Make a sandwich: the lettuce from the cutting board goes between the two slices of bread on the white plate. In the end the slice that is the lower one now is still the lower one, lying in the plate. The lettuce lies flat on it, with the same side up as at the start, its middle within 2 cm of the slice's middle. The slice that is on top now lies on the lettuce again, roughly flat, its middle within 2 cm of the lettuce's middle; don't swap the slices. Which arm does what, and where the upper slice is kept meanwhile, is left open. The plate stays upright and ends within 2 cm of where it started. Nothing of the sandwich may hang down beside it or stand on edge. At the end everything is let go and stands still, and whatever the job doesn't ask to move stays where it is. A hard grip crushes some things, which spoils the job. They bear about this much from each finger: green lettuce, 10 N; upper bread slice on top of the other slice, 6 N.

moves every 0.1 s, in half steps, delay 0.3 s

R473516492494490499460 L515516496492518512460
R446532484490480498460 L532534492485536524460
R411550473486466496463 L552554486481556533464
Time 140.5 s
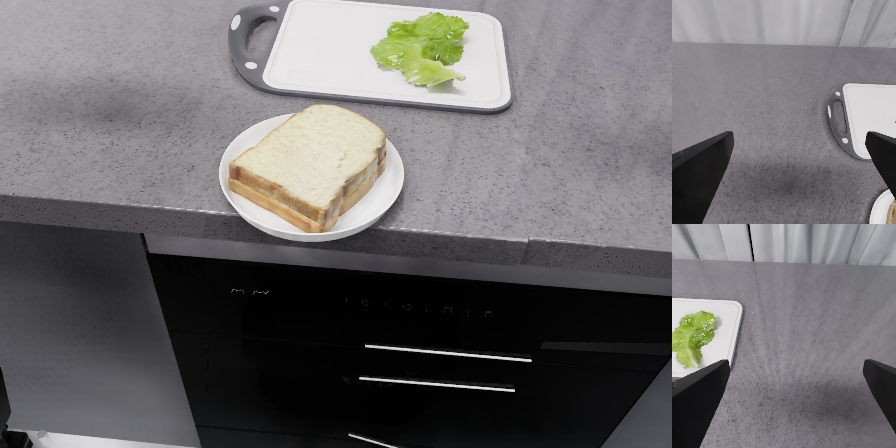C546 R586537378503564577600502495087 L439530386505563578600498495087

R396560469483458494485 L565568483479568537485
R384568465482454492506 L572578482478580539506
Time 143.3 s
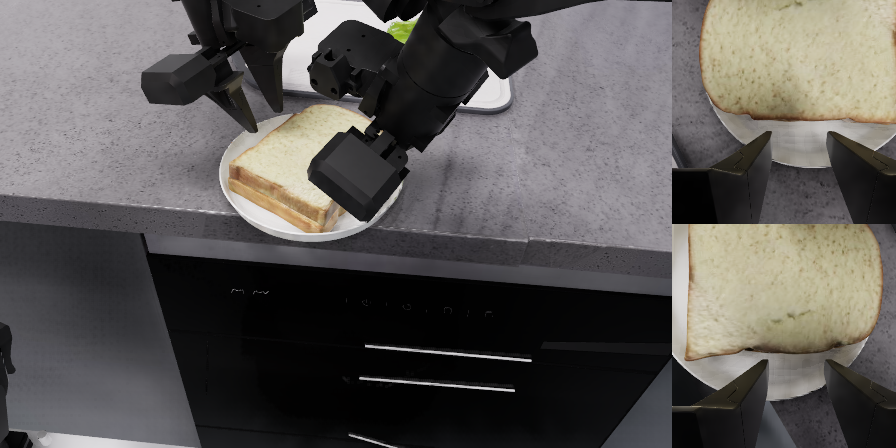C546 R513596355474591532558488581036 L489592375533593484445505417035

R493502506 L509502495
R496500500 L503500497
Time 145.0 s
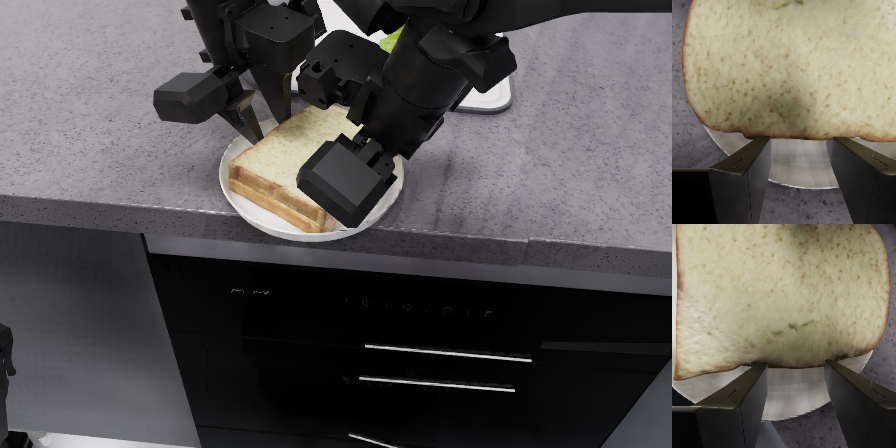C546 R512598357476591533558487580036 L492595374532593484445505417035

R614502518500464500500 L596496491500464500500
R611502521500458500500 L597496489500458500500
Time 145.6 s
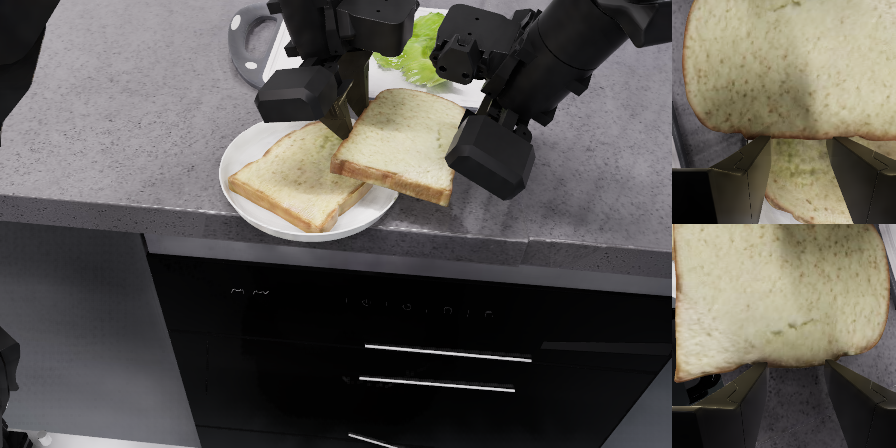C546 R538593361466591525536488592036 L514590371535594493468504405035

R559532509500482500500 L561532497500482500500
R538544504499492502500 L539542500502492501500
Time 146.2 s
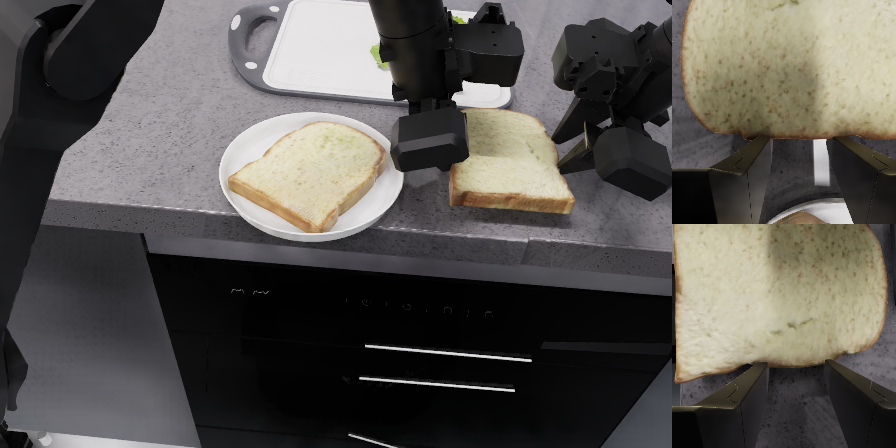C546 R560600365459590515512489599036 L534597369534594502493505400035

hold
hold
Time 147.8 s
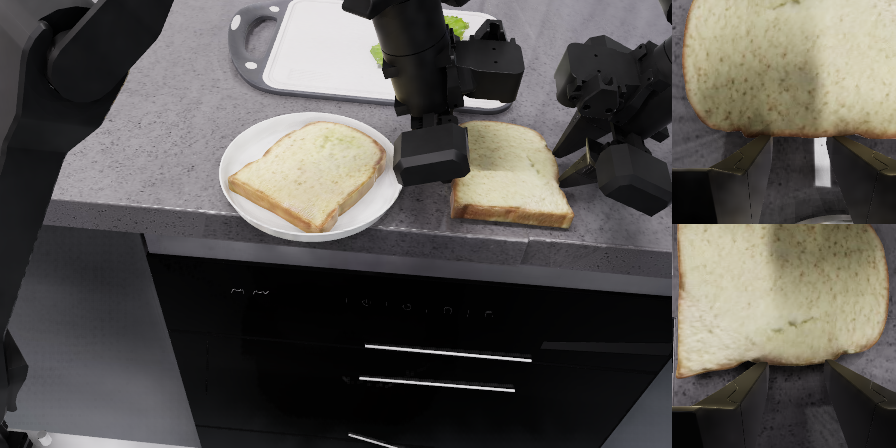C546 R561603364458590514511489599036 L535599369534594502493505400035

R489424530495518498500 L428418500496490498500
R464452552493528497500 L397450504498482495500
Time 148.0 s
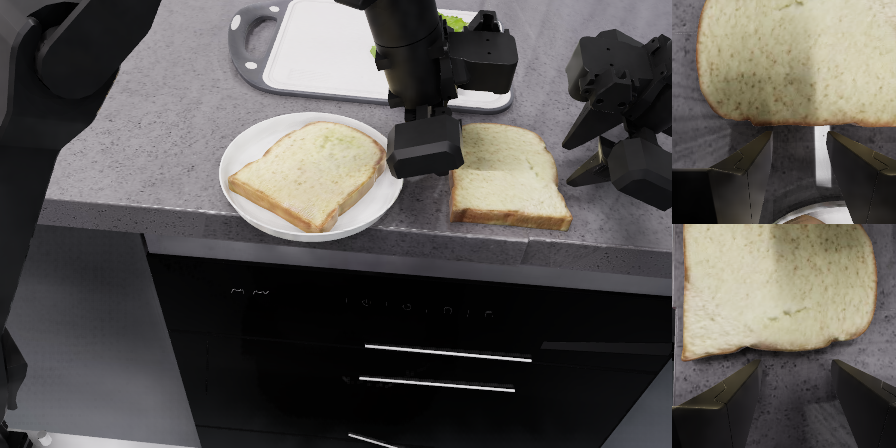C546 R563600365459590515511489599050 L533595369535594502493505400035

R447484568490534498500 L376480503500480496500
R435502576489542500500 L370496501498476495500
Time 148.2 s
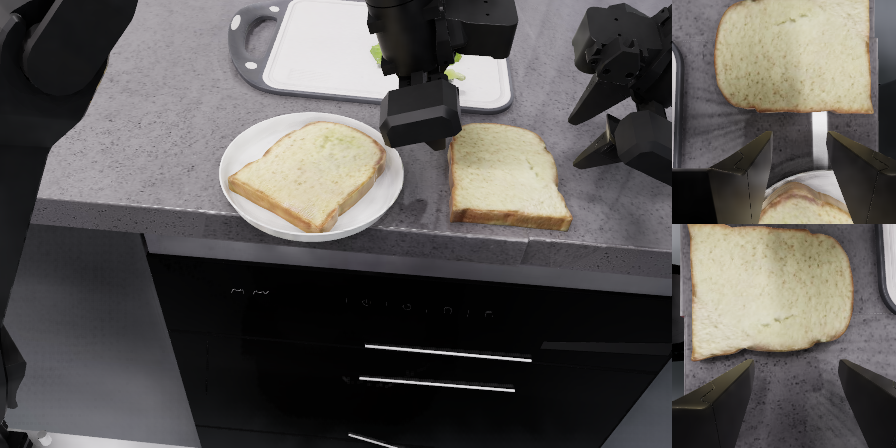C546 R563593367460590516515490598054 L529587369535594502495504400035

R439502578492548499500 L371494504498476495500
R441502579496556500500 L371496504499472493500
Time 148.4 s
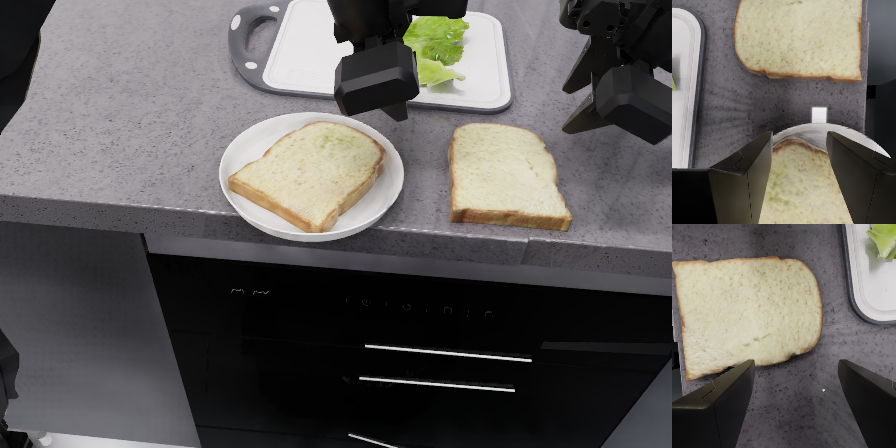C546 R558589372463591517525493597054 L517582369537593504502504400035

R439502578498560504500 L369496503499468493500
R439502571501562507500 L371494504499464493500
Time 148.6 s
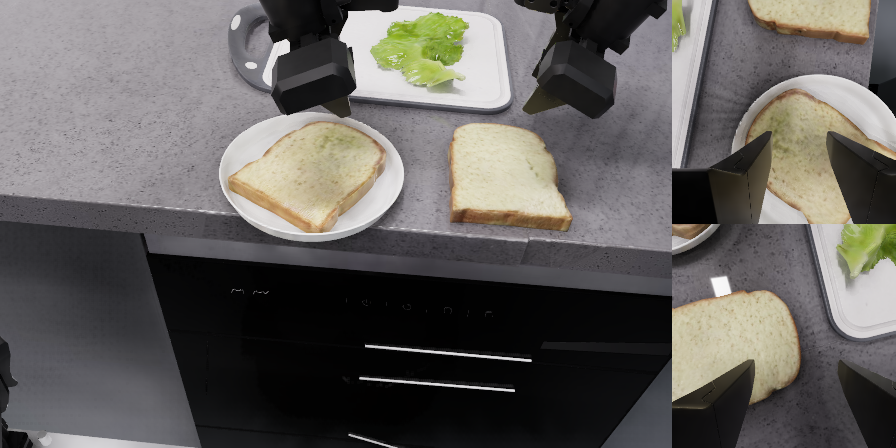C546 R552589380466592519539496592054 L504581370538592507510503401035

R446502566502564510500 L375496505501464494500
R456502555501562512500 L391496504501466494500
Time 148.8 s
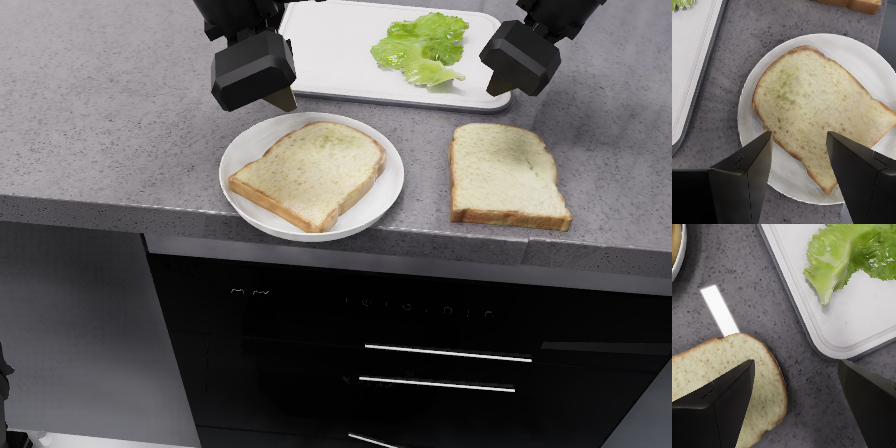C546 R545590388471593523556497583054 L491580370540591511520503402035

R463500547502558514500 L407498502501468494500
R476500535505550513500 L436498502502476495500
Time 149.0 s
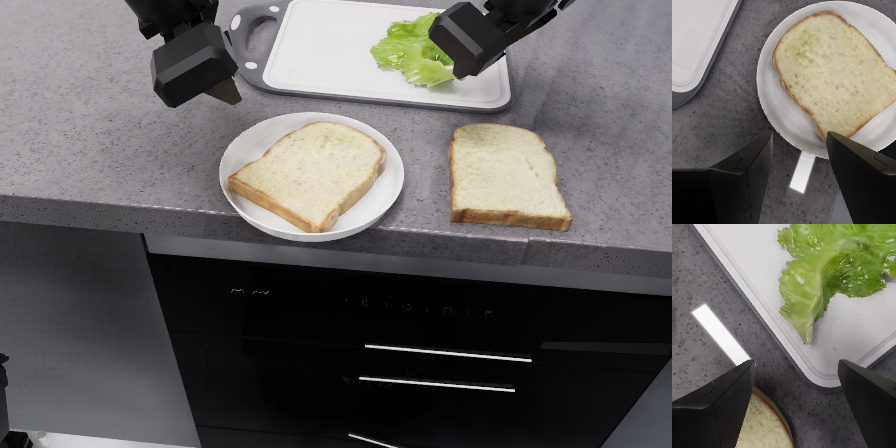C546 R539590395475592530573497569054 L477579371540590516533502406035

R482500525506544511500 L453498501502482496500
R492500514504524506500 L477500498501492498500
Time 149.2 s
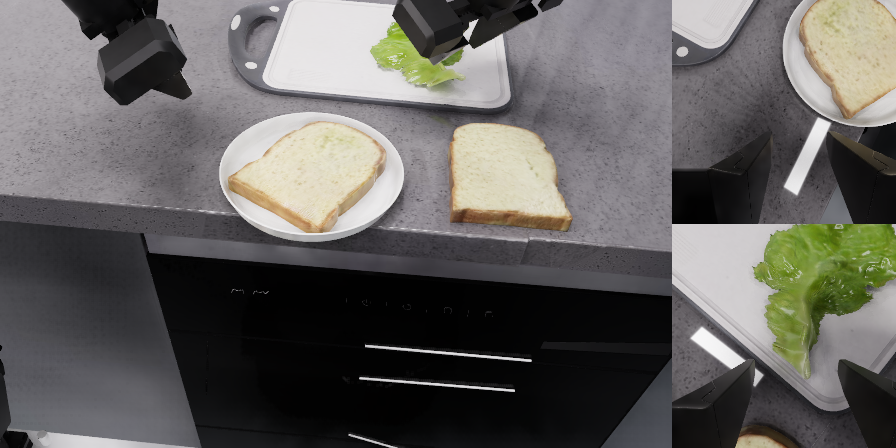C546 R535591401479591535586500552054 L466579371540589521544502410035

R499500506501508503500 L493500501
hold
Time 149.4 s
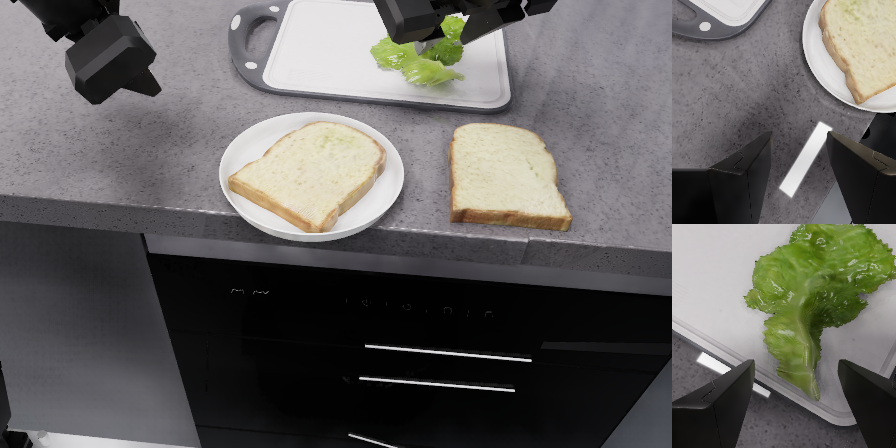C546 R532591404481590540593503537054 L460578371540588525551502414035

hold
hold
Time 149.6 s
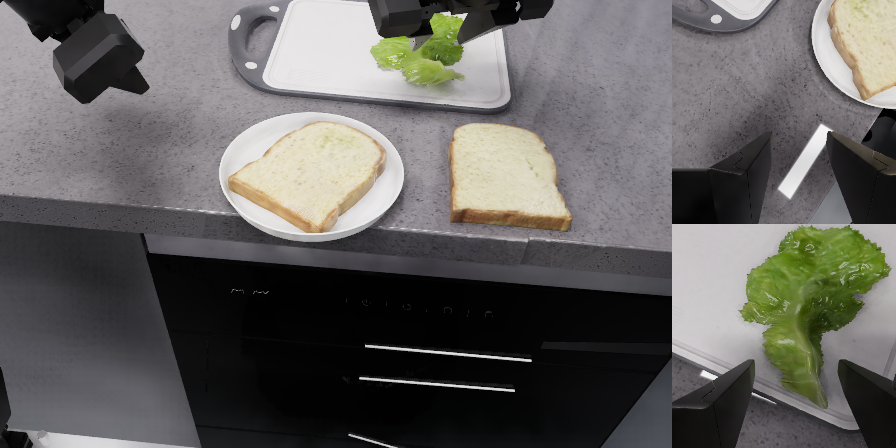C546 R531591405483589543595504529054 L458578371540588527553502415035

hold
hold
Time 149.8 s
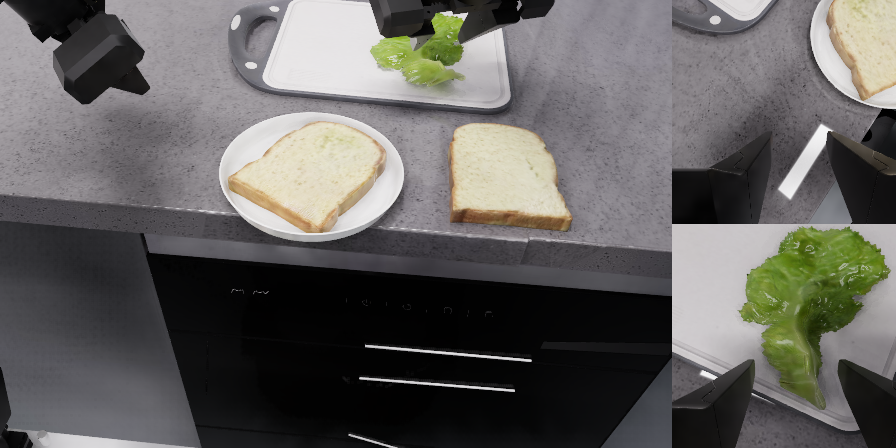C546 R532591406483589543595504530054 L458578371540588527553502415035

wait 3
R508518493
R516536488500496500500
R515542491
R506536496500494500500
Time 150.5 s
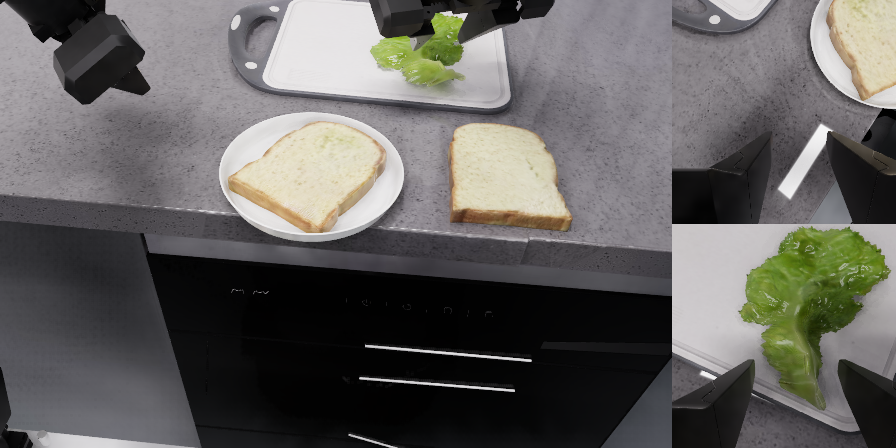C546 R532591406483589543595504530054 L458578371540588527553502415035

R500524500
R501518498
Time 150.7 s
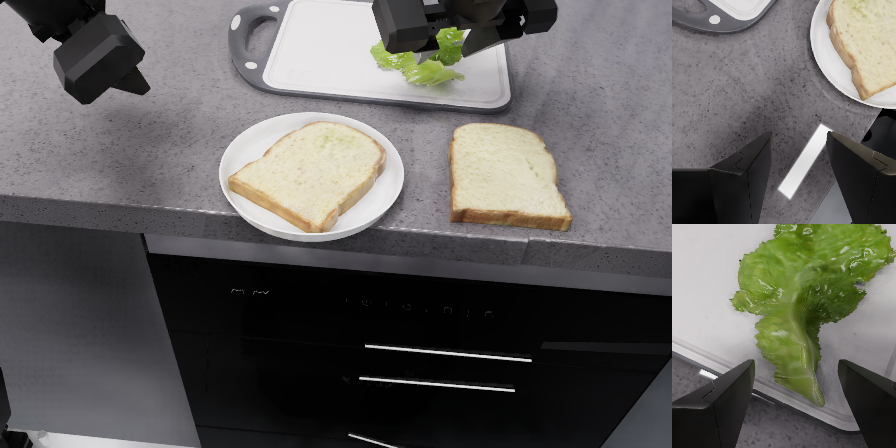C546 R534596404483589542595504531054 L458578371540588527553502415035

R498508499
hold
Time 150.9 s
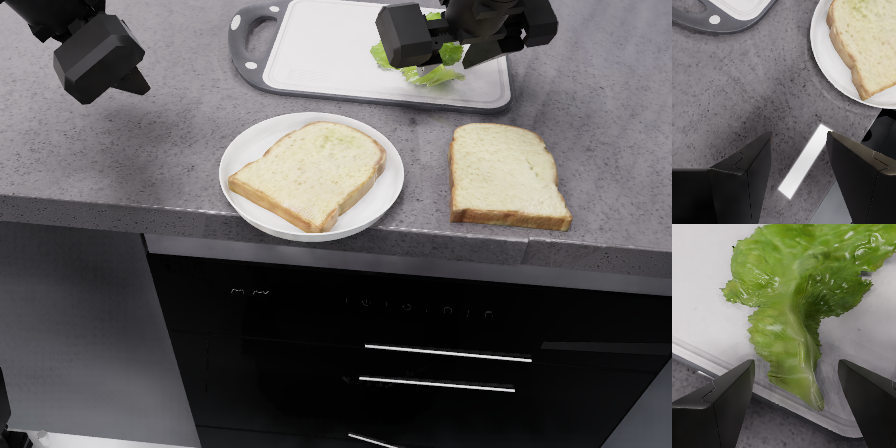C546 R534599404482589542594504533054 L458578371540588527553502415035

hold
hold
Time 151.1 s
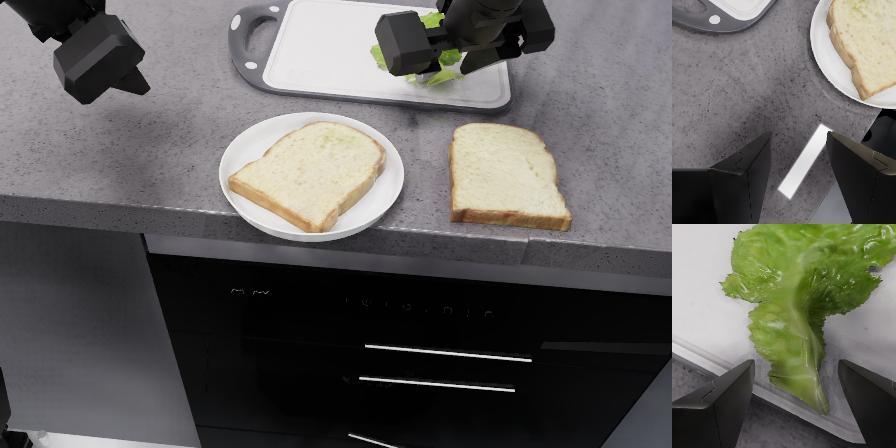C546 R534600404481589542594504534054 L458578371540588527553502415035

hold
R502498501500500500478
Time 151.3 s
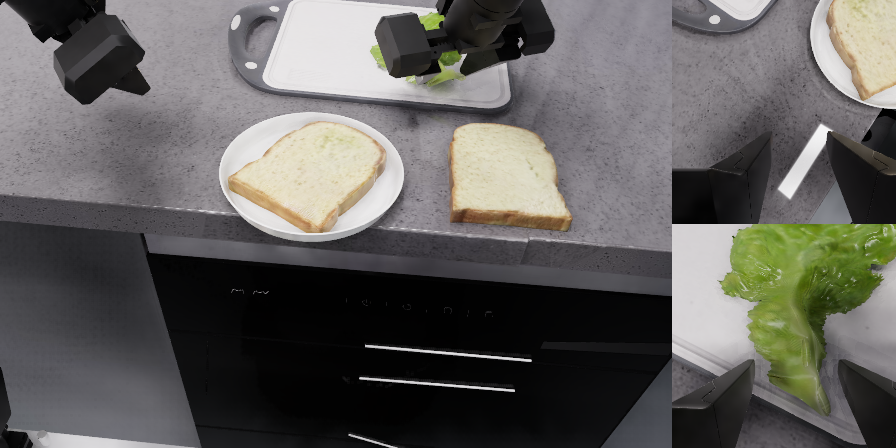C546 R534601404481589542594504534054 L458578371540588527553502415035

R500498500500500500478
R500500500500500500492
hold
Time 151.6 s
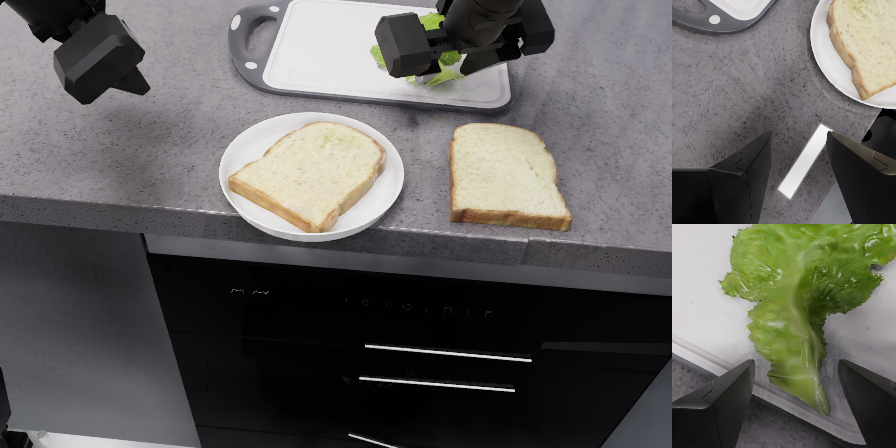C546 R534601404481589542594504534047 L458578371540588527553502415035

hold
hold
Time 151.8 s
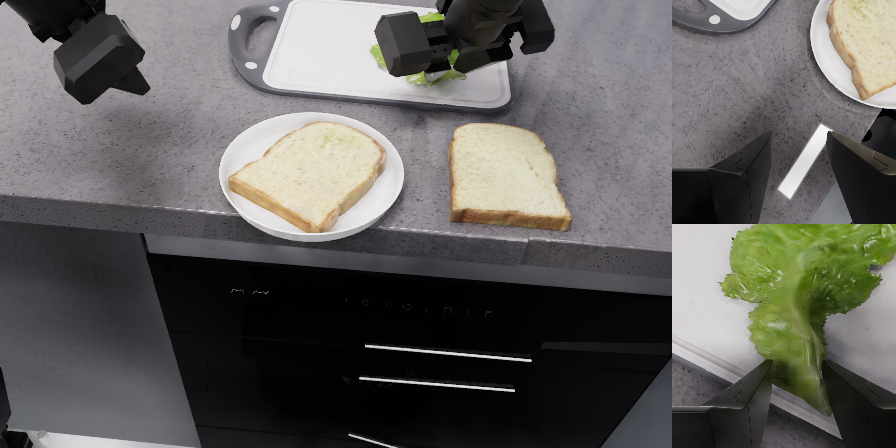C546 R534600404481589542594504534031 L458578371540588527553502415035

hold
hold
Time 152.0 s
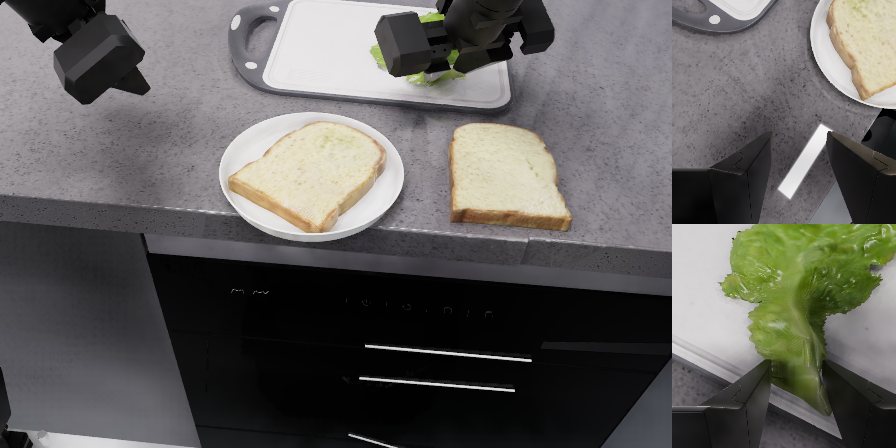C546 R534600404481589542594504534032 L458578371540588527553502415035

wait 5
R500500500500500500505
R500500500500500500505
hold
hold
hold
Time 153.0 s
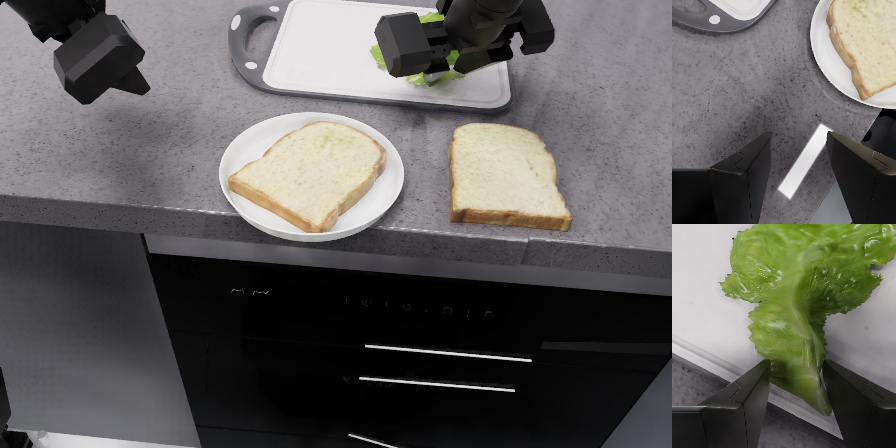C546 R534600404481589542594504534035 L458578371540588527553502415035

hold
R500500500500500500494
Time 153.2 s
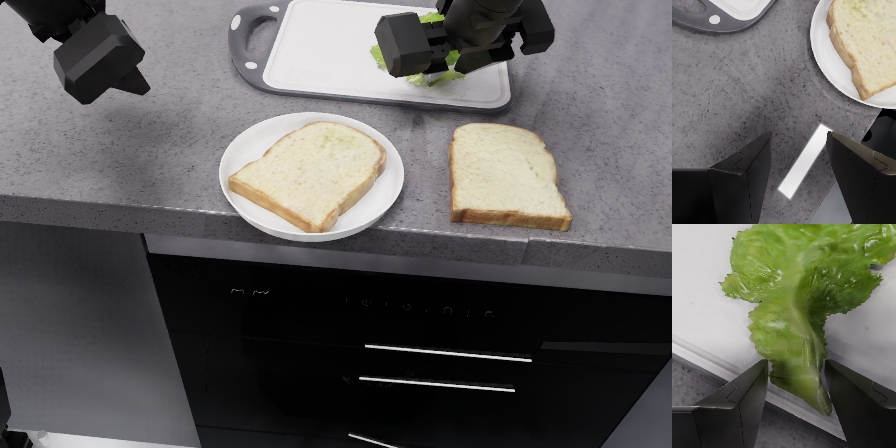C546 R534601404481589542594504534036 L458578371540588527553502415035

R498500499500500500494
hold
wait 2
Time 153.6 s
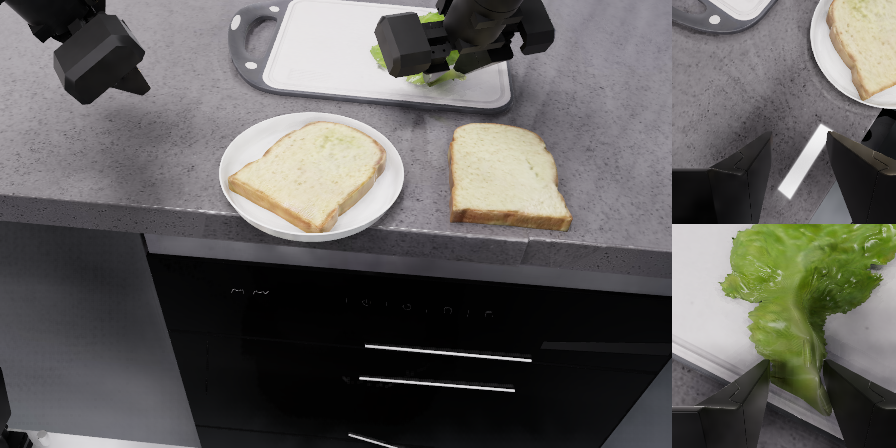C546 R534601404481589542594504534033 L458578371540588527553502415035

hold
hold
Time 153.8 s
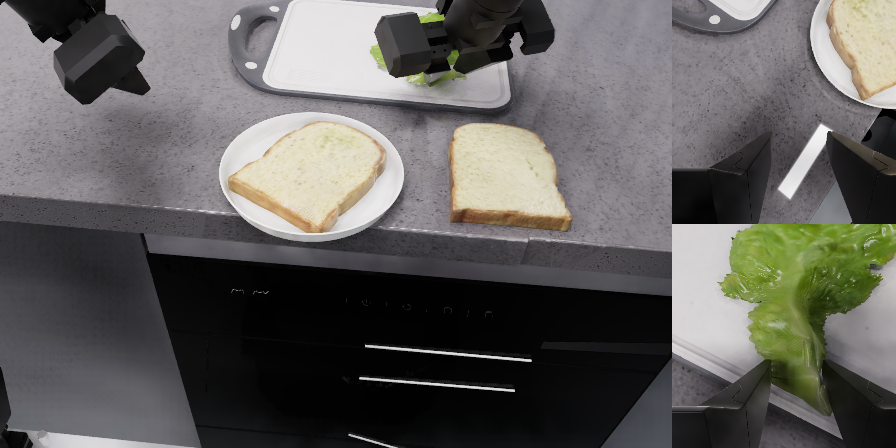C546 R534601404481589542594504534032 L458578371540588527553502415035

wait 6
R494476489
R488452477
R465450445502504501500
R450464421500508500500
R439486402500512500500
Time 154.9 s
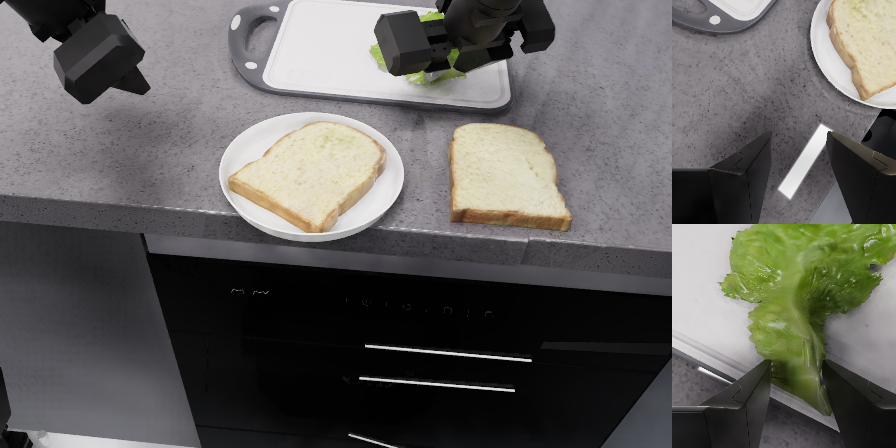C546 R533598402482589541594504534032 L458578371540588527553502415035

R439494400500512500500
R439500400500512500500
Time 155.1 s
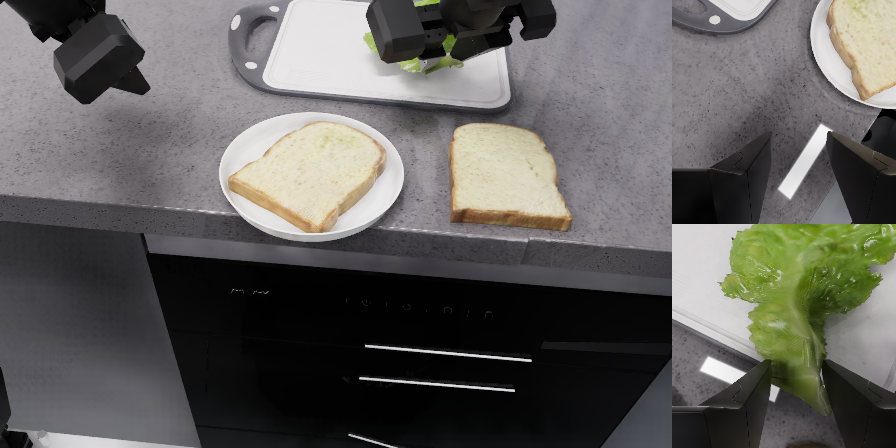C546 R529593397482589542595504532032 L458578371540588527553502415035

R439498400500512500500
R439498400500514500500
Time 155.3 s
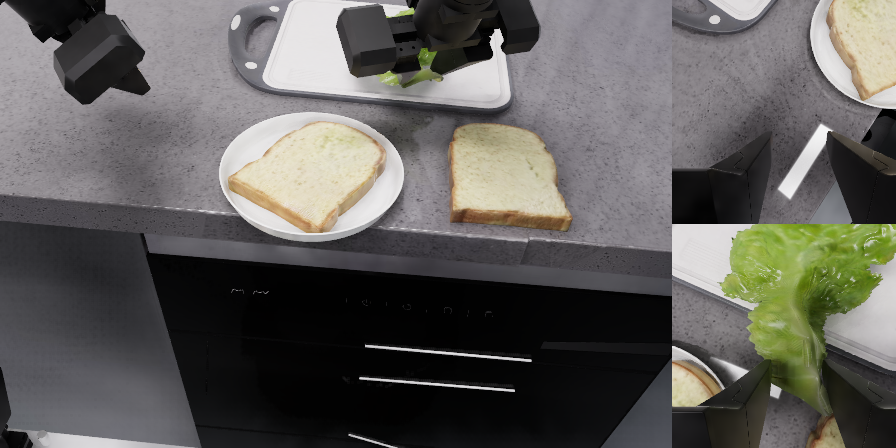C546 R523592387485589543596503528032 L458578371540588527553502415035

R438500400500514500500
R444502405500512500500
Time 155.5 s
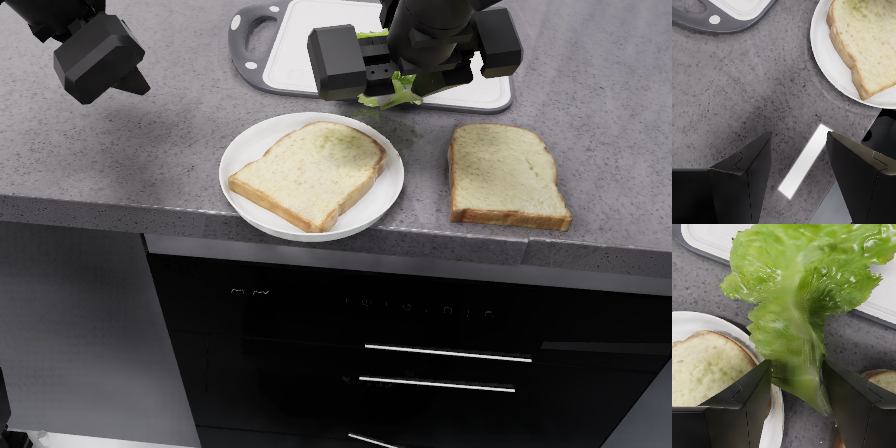C546 R517592377487589544597502525031 L458578371540588527553502415035

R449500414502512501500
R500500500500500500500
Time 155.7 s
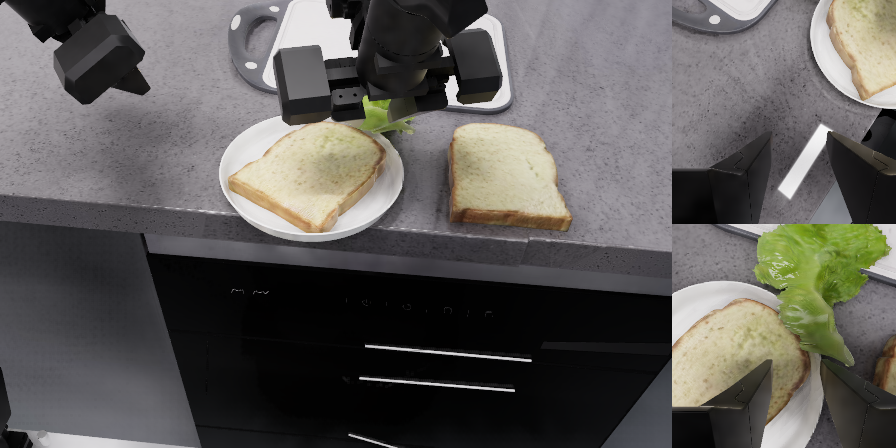C546 R511591367489589545598502520030 L458578371540588527553502415035

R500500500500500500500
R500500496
